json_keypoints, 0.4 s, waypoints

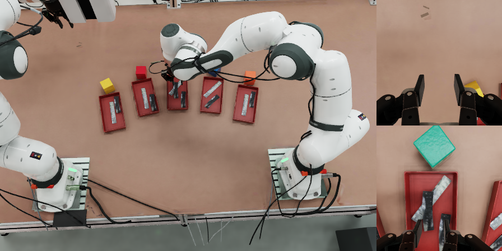R 413 -6 78, -1 -4 -100, -3 -100 4, 37. L 634 482 250, 0 0 -100, -2 -100 0, 45. Camera -308 -25 1214, 40 -2 -92, -5 -100 0
{"right": {"points": [413.7, -1.4, 198.3, 414.0, 22.3, 77.3, 412.1, -34.8, 79.6]}, "left": {"points": [634.1, 481.8, 369.7, 633.6, 449.5, 249.7, 634.6, 514.0, 249.7]}}

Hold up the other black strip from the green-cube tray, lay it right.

{"right": {"points": [414.6, 6.8, 193.3, 412.9, 33.1, 72.8, 411.3, -24.3, 74.0]}, "left": {"points": [634.1, 481.9, 369.7, 633.6, 449.3, 249.7, 634.6, 514.2, 249.6]}}
